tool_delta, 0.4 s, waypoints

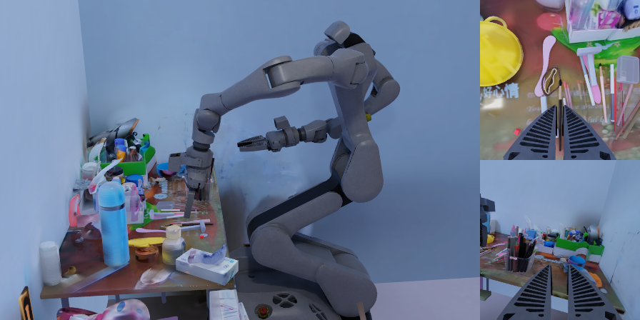R 8 695 2063, -97 14 -22, -24 -17 95, 29. L -180 791 1633, -21 98 -1, -5 0 100, 10. Camera 838, 0 34 94, 100 0 0

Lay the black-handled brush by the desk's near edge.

R500500500500500500501 L491499523500500500501
